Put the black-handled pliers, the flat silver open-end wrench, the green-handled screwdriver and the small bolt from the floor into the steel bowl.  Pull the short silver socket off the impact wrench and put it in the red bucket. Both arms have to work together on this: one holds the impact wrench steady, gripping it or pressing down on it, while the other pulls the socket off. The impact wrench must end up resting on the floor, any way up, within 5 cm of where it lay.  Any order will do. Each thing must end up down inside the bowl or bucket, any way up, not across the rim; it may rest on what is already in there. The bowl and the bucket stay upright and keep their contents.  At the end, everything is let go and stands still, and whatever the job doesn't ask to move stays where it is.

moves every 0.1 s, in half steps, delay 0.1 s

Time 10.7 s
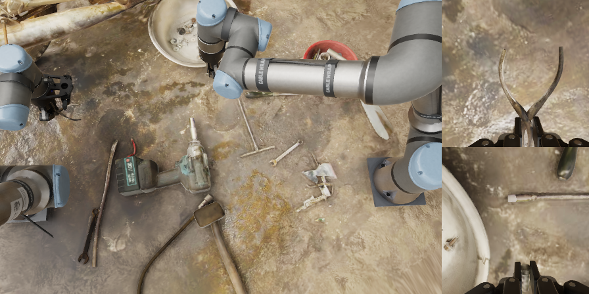C573 R491756398497600499531500405013 L366759362488599499507500400014

R487500654498504514490
R488516650498504514490
R488536650498502514490
R488552650498502514490
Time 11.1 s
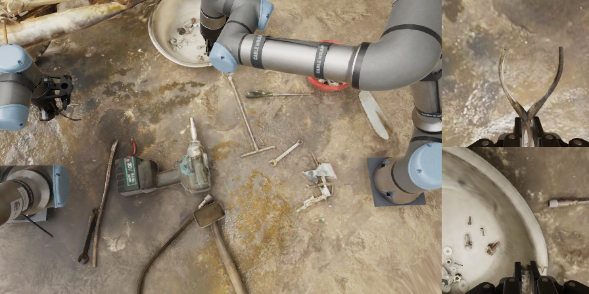C573 R490755417491600499529501404013 L366759362488599499507500400014

R488570648498502512490
R488584646498504512490
R491586629500504510490
R492586613500502510490
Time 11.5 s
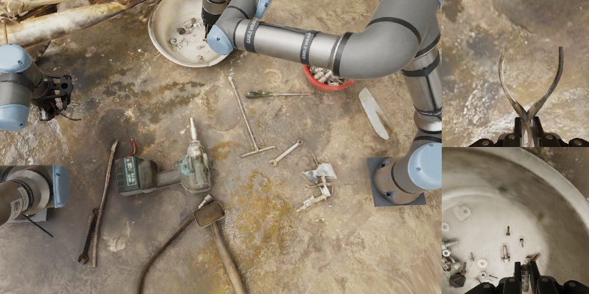C573 R488763434486599498528502404013 L366759362488599499507500400014

R495576590499502508490
R494566572499502506490
R494554552
R496544537
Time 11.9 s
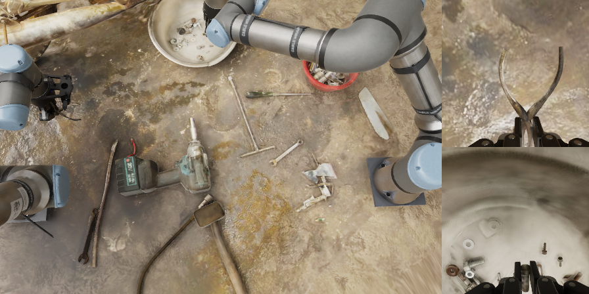C573 R488773446482598498527502404013 L366759362488599499507500400014

R496532525500500502514
R498520514500500502513
R497512509500500502513
R499506504500500502513
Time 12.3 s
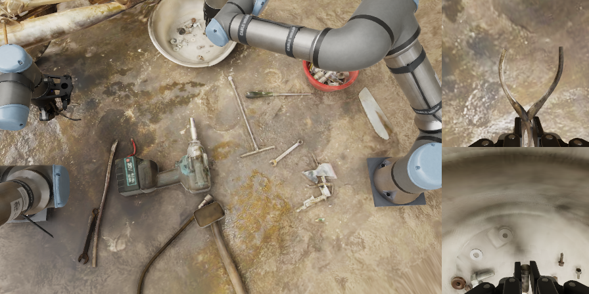C573 R488777449482598497526502404014 L366759362488599499507500400014

R498502502500500502511
hold
hold
hold
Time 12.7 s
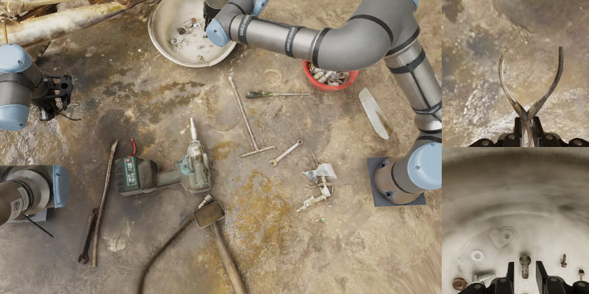C573 R487778450481598498526503404026 L366759362488599499507500400014

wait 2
R504476489500498498500 L527494516504498501490
R509456478 L552486530509496503490
R525422445501494496500 L597472559515490508490
R537392415501492494500 L633460583522486509490
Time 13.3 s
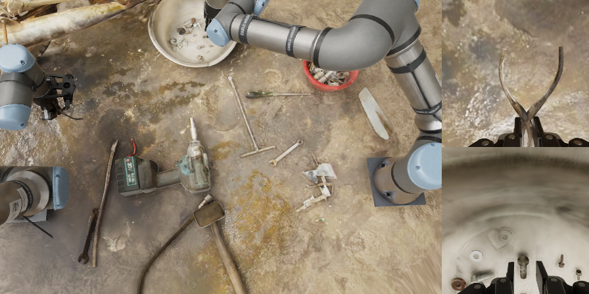C573 R488776449481598497527502404026 L369758363488599500508501400014

R547388395501490494500 L665454602526482510490
R554392384501488494500 L685450613528480512490
R554408386501488494500 L696452620528480512490
R553424390501488494500 L703454623530478509490
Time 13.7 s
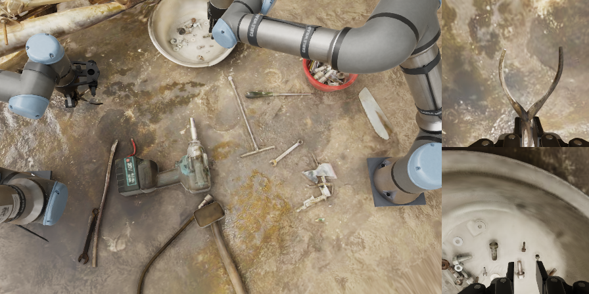C573 R493764438484599497530502405026 L386753375483598508515511402014

R556436387501488494500 L705458626530478509490
R560442383501488494500 L708462628530478507490
R571448365501486494500 L708470630527476506490
R580452347503486491500 L706476630525476504490
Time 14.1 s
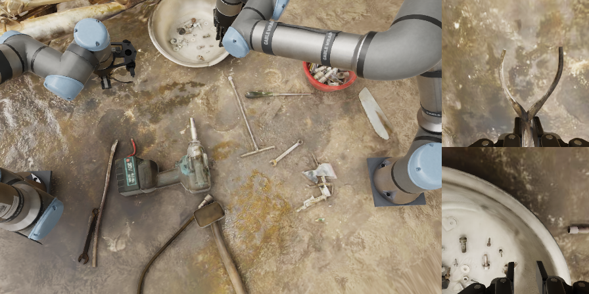C573 R500756424486599496535501406026 L410748390478596518523523405014

R591462329503484491500 L702488629523474502490
R599470313503482491500 L698498629522474500490
R607486304503482491500 L689512625518472499490
R611496299503482491500 L678524621518472497490
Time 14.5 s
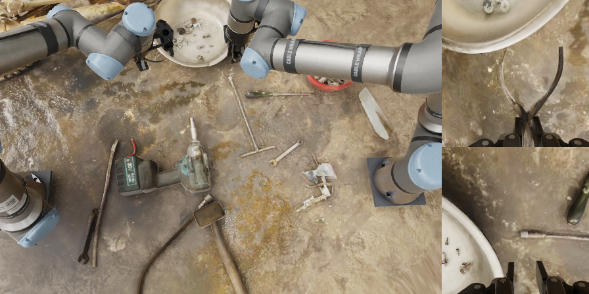C573 R510751404490599496541501409026 L435746406475593525532532411014

R614512297505482493500 L665538615513472494490
R616522296505480493500 L654548608511472492490
R617534298505480493500 L634558597507474493490
R617544300505480493500 L618562588505476491490
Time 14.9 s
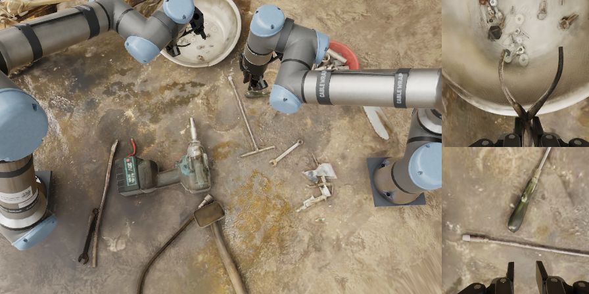C573 R523752380494600497548500412026 L455749420474592527543537418014

R617554302505482493500 L605574582503476491490
R616562304505482493500 L598584577500476490490
R613570313505482493500 L586590569498476488490
R610574320505484493500 L575592561496476488490
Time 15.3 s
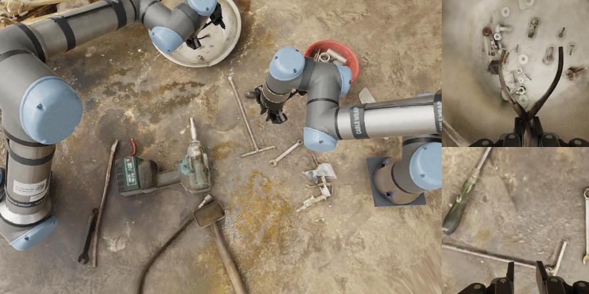C573 R537758355497600498555500416026 L468758430474593526552536423014

R591570353503486495500 L561586549496480490490
R572564383503490495500 L545578541496482490490
R548544423502492498500 L532566531497488492490
R529528455 L522556523497490494490
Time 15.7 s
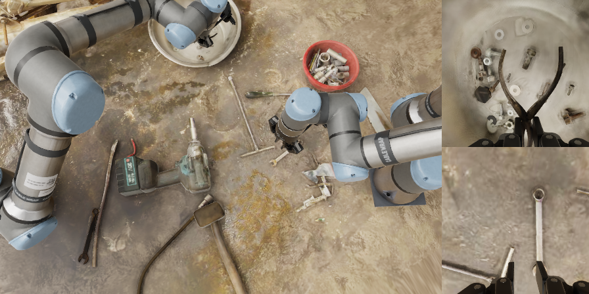C573 R549767337500600500560500420026 L476768436476594523560533427014

R514514475 L513540516497494496514
R506506489 L508526511500496498514
R503502493 L503514508500498500514
L501508506500498500514
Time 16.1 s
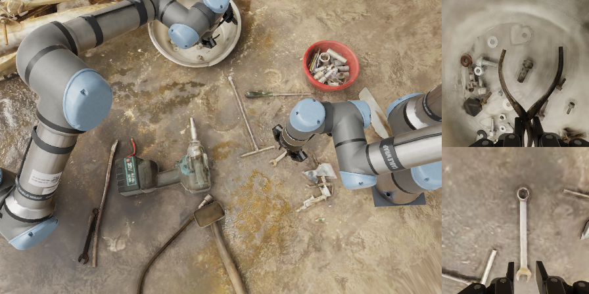C573 R551769333500600500561500421026 L478774438477595521563531429015

L501504504500498500514
hold
hold
hold
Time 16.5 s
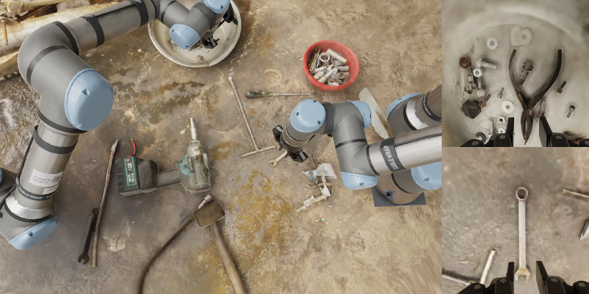C573 R552769332500600500561500421026 L479774439477595521564531429028

hold
R512504510 L494476491498502500500
R524508520 L492452479498506498500
R531526525 L486420450496510499500
R533540527 L479392424493516497500
R526554520 L476388403491518497500
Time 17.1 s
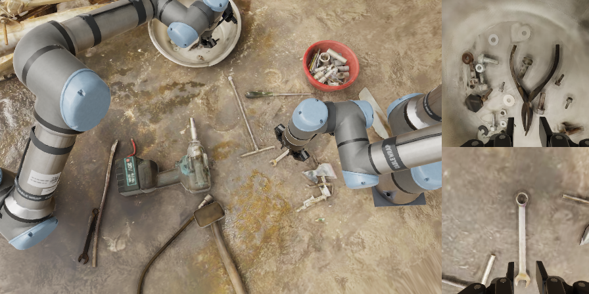C573 R554770334500600500561500421026 L478770436478595520563530428028

R519566515 L473392389491520495500
R512564510 L472402377491522495500
R507560507 L470412369491522495500
R505552503 L465420348489526494500
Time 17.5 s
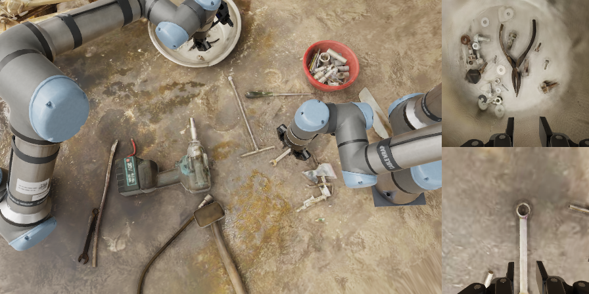C573 R556777336500600500561500421026 L475757424481596518557526422029

R503544504 L461426326487528494500
R502532502 L457438304487532494540
R502522502 L455448289487534492540
R502514502 L455462276487534492540
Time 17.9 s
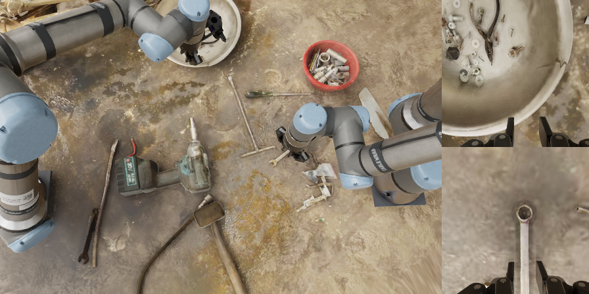C573 R556782336500600500561500421026 L470749404485598515549521415029

R502510502 L454476270487534492540
R500506502 L453490267487534492540
R500506502 L453502267487534492535
R500504502 L453516267486532490520
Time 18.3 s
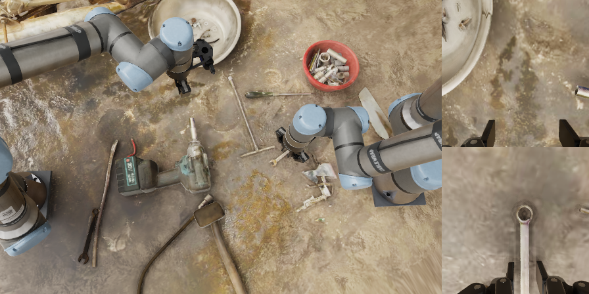C573 R556784336500600500561500421026 L465745377490599511537514408068

L453524267486532490519
L454536268486532490515
L456542268486532490505
L457550276489530492500
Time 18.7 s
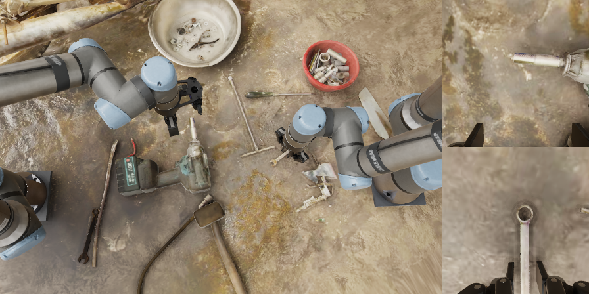C573 R556784336500600500561500421026 L460748349494600506525507403087

L458556282489530492500
L464556321491524493500
L470552357493520493500
L480538404495512495500
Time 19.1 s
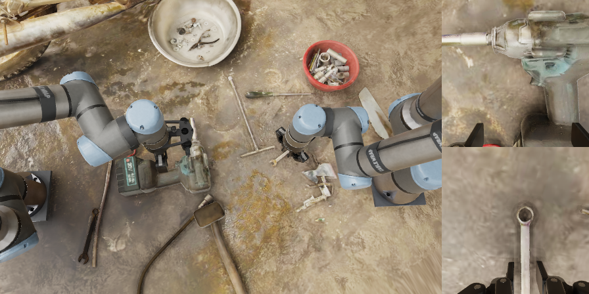C573 R556784336500600500561500421026 L455755324498600502513502401087

L488524441497508496500
L493512469
L497504484
L499502492
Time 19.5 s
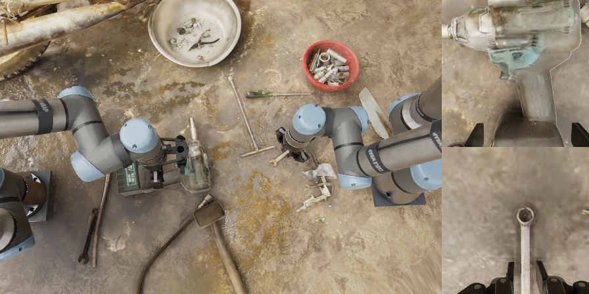C573 R556784336500600500561500421026 L453758315500600500509500400087

L499500496
hold
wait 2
R500500500500500500474
R502500500500500500474
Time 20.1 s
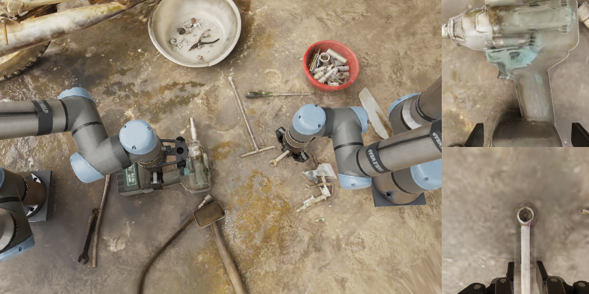C573 R556784336500600500561500421026 L453759315500600500509500400087

R502500500500500500474
hold
R502500500500500500485
R502500500500500500491
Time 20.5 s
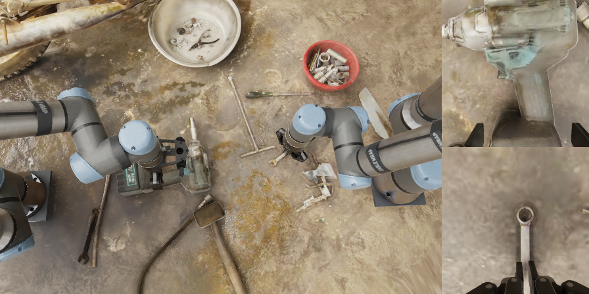C573 R556784336500600500561500421010 L453758315500600500509500400087

R500486500500500500491
R500472500500500500491
R500450500
R498430500
R498400500
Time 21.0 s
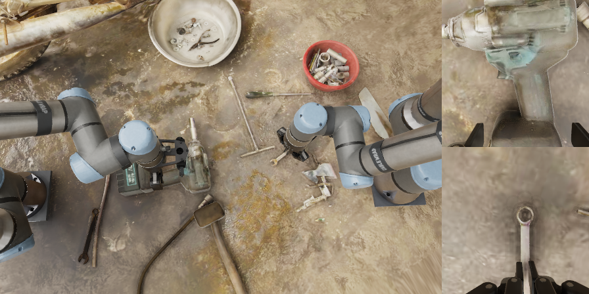C573 R557781336500600500561500421010 L453758315500600500509500400087

R500378500
R500374500
R500380500
R500412500
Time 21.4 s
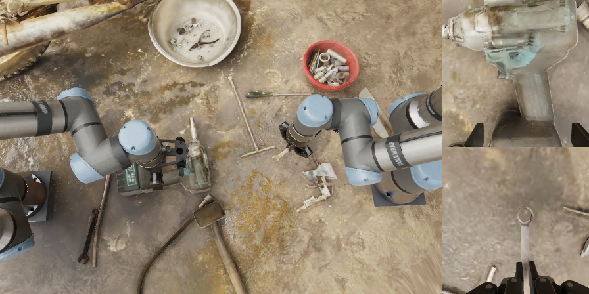C573 R556768336500600500561500421010 L453758315500600500509500400087

R500442500
R500466500
R500482500
R500492500
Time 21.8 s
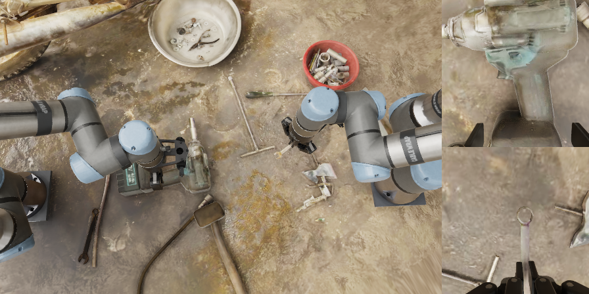C573 R557760336500600500561500421010 L453758315500600500509500400087

hold
hold
R498504500
R498504500
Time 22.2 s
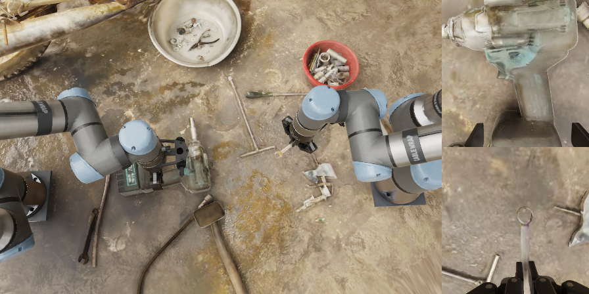C573 R557759336500600500561500421010 L453758315500600500509500400087

R498504500
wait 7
R486492523
R469486546
R437470587502500502491
R411458624
R392452654505502503491
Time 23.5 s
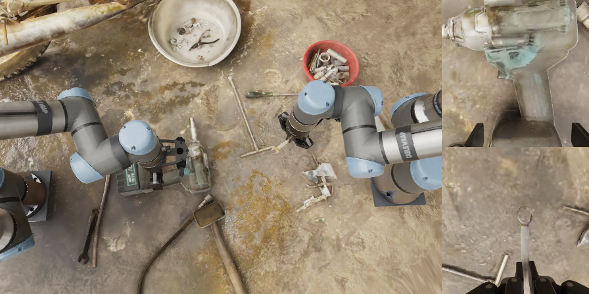C573 R553758341500600500561500421010 L453758315500600500509500400087

R378448672505502503491
R372450683505504503491
R367450690505504503491
R366456695505504503491
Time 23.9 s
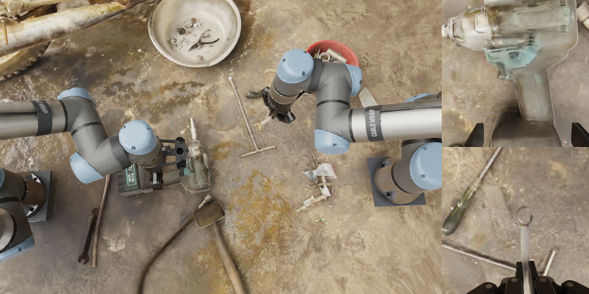C573 R539752360498600502561502421010 L453758315500600500509500400087

R366462695505502503491
R366472696505502503491
R366480696505502503491
R367494698505504505491
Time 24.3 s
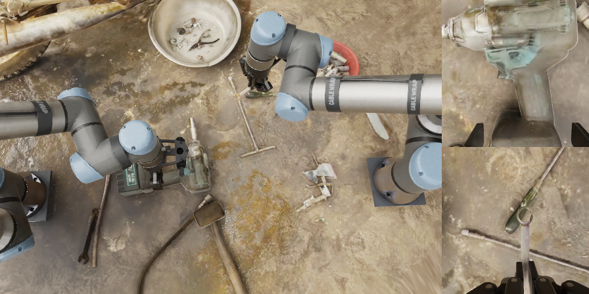C573 R522747383497600504560505420010 L453758315500600500509500400087

R367506698505504505491
R372526692505504505491
R377544687505504505491
R392560666505504505491
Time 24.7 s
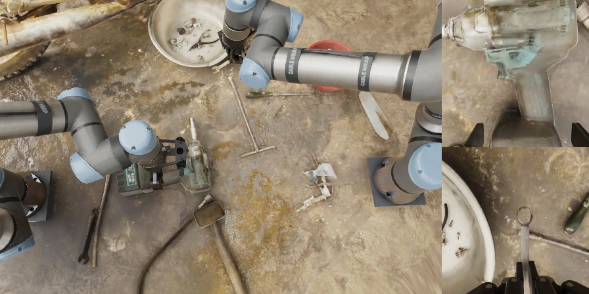C573 R506747406495600505558507419010 L453758315500600500509500400087

R405570648505504505491
R419582625505504503491
R429590611503504504491
R442594593
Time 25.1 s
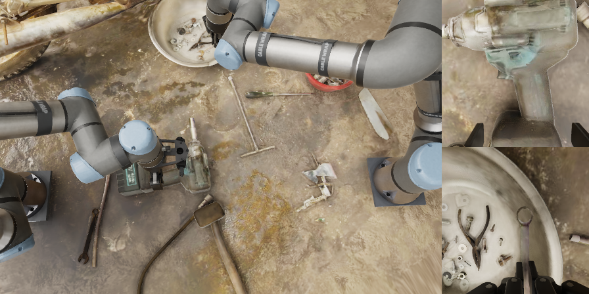C573 R494755424493600507557510418010 L453758315500600500509500400087

R452596579503504504491
R465588560
R473580545
R481566532
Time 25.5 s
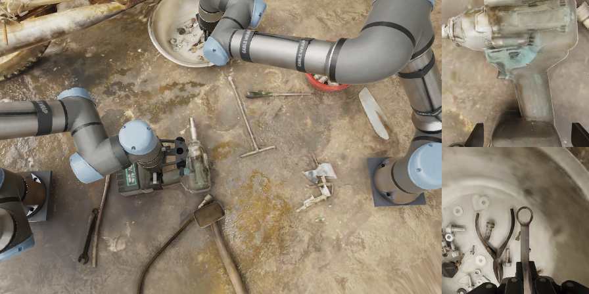C573 R488767434492599508556511418010 L453758315500600500509500400087

R487554522
R492538515500502502514
R496524511500500502514
R497514507500500502514
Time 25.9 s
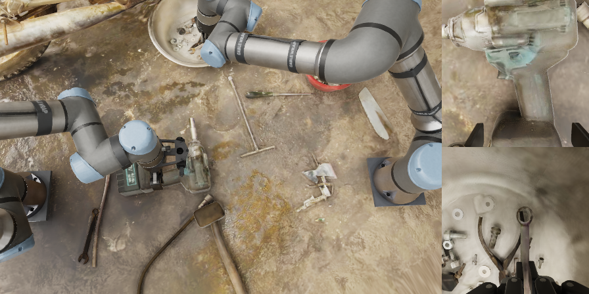C573 R486774437492599509555512417010 L453758315500600500509500400087

R496506503500500500514
R498504502500500500511
hold
hold
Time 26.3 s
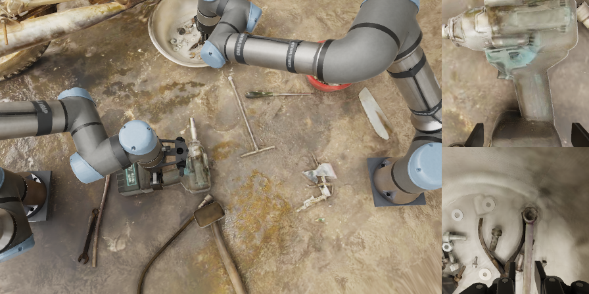C573 R486775438491599509555512417023 L453758315500600500509500400087

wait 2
R496474490500494500500 L514506498500498500500
R494448479500488498500 L530514495
R488414449499472496500 L536540494500496500500
R481382420499458496500 L539564493
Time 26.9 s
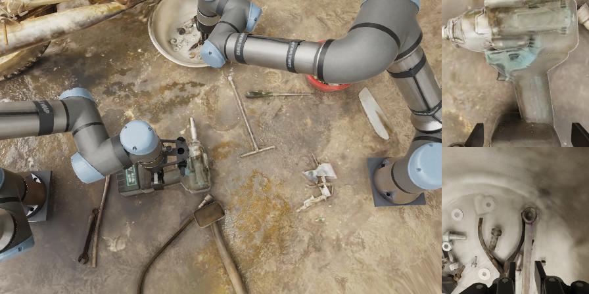C573 R486774437492599508557512418023 L454759314500600500509500400087

R476378394497448496500 L530582495
R475382376497442496500 L520594497
R478398358497436496500 L512588496
R478414345497434496500 L504580497
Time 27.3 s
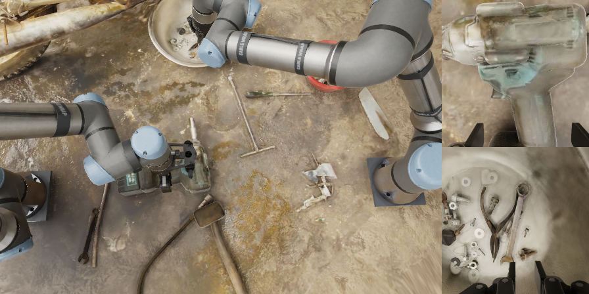C573 R483760426492600506572510431023 L458768314500600500510500401087

R479434323500426498519 L502564498
R480450305500422498519 L500552498
R481474286500418498519 L500536498
R483492276500416500519 L500524498
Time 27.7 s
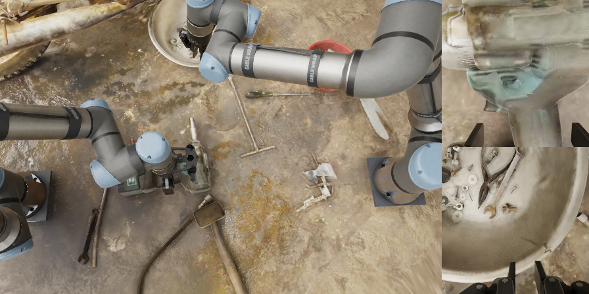C573 R481752406492600503589508455028 L459776314500600500511500401087

R484516271500418502509 L500514498
R488532269500420502500 L500510498
R489550277501424504500 L500506498500500500460
R491562285503428504500 L500502498500500500460
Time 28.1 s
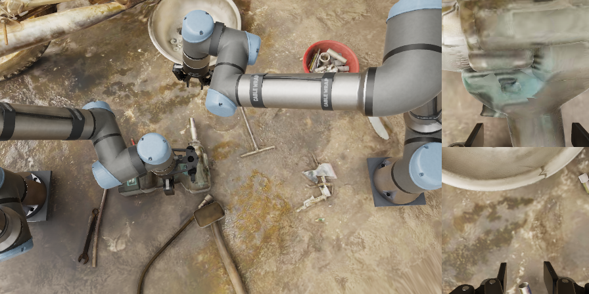C573 R479753379492600500599508487042 L459778314500600500510500401087

R495564322503442504500 L500500498500500500460
R497560359502454502500
R499542407500470502500 L500498498500500500460
R499526443500482502500 L498496500500498500460
